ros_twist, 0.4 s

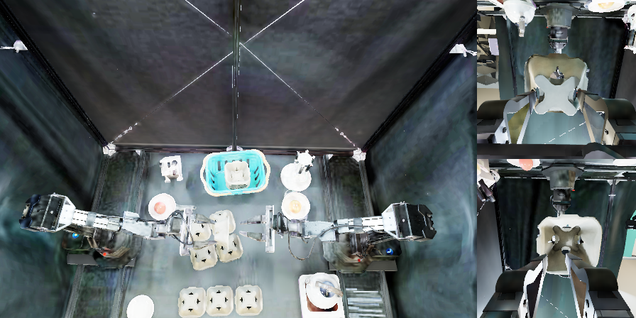R 11 -34 258, 3 100 -4, -100 3 -3, 23. L -6 60 252, -1 -100 0, 100 -1 -2, 52. Camera -223 -3 1254, 44 -1 -90, 2 -100 2

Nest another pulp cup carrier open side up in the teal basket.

right_twist: {linear: {x: -0.004, y: 0.118, z: -0.001}, angular: {x: 0.00, y: 0.01, z: 0.01}}
right_gripper: {position: 0.022}
left_twist: {linear: {x: 0.001, y: 0.000, z: -0.001}, angular: {x: -0.01, y: -0.02, z: -0.01}}
left_gripper: {position: 0.021}
